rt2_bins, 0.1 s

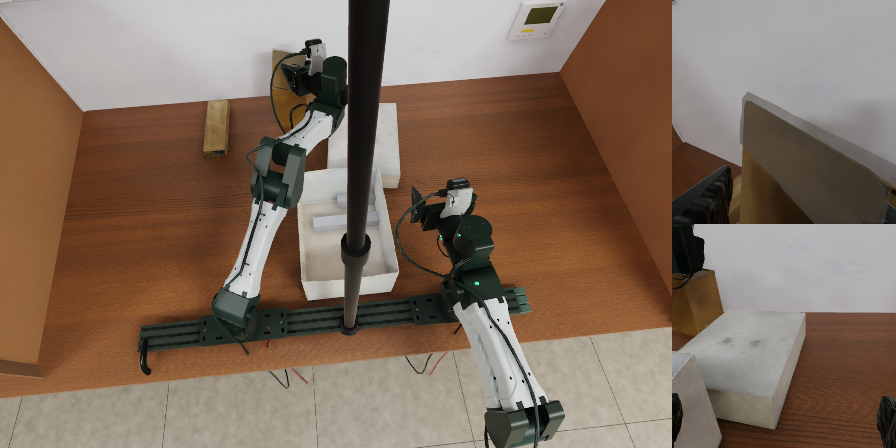R 240 -217 188, 99 12 -8, 11 -99 -5, 93. L 647 92 219, 76 65 0, 61 -72 -32, 51. Camera -190 34 890, 46 -3 -89, -9 -100 -2

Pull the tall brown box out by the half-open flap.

0 128 128 128 128 128 128 0 126 127 128 123 124 131 119
